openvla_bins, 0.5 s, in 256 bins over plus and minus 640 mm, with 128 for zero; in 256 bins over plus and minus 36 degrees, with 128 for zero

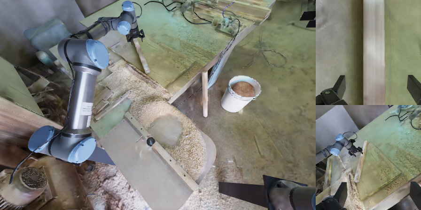R 456 -264 390, -53 -45 72, 84 -11 54, 87. L -180 -541 1088, 3 28 96, 95 -32 6, 87. Camera 716, -11 -50 -86

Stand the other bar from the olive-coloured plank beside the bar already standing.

128 128 128 128 128 128 255 128 129 133 128 129 130 255
